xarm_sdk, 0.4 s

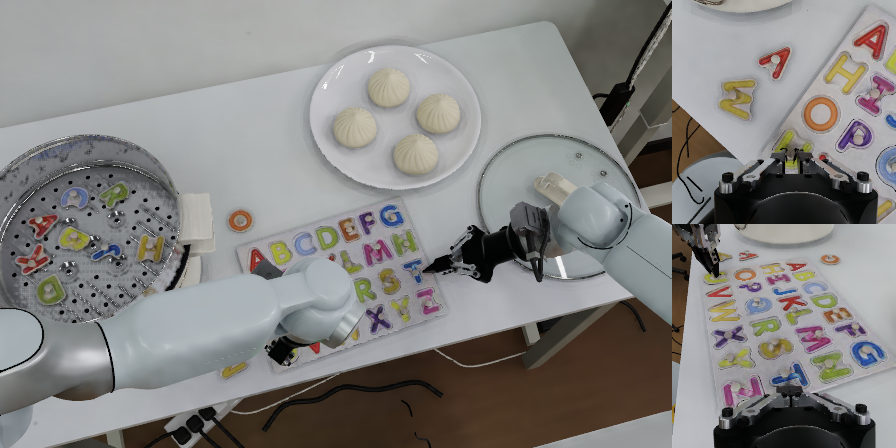R 462 -220 14, 18 69 -70, 97 -24 1, 0. L 393 38 23, 8 16 -98, 65 -76 -6, 8. Camera 118 33 1071, 40 -11 -91, -26 -96 0
right.set_servo_cartesian([462.0, -220.5, 14.2, 179.6, -45.7, 76.4])
right.set_gripper_position(0)
left.set_servo_cartesian([393.2, 38.5, 23.1, -176.3, -9.5, 39.8])
left.set_gripper_position(84)

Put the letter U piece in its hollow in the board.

right.set_servo_cartesian([460.8, -221.4, 11.3, 179.8, -45.4, 76.1])
left.set_servo_cartesian([392.5, 39.3, 21.8, -178.9, -10.5, 40.1])
left.set_gripper_position(0)
